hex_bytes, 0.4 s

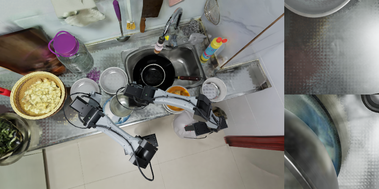R -49 965 176, -34 94 -5, 94 34 5, 3. L -279 878 127, -37 90 24, 89 42 -17, 46. Camera 1085, 0 97 23, 100 0 0

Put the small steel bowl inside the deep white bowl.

8ED9AB69B7FF801806FFF80080080080080080087B
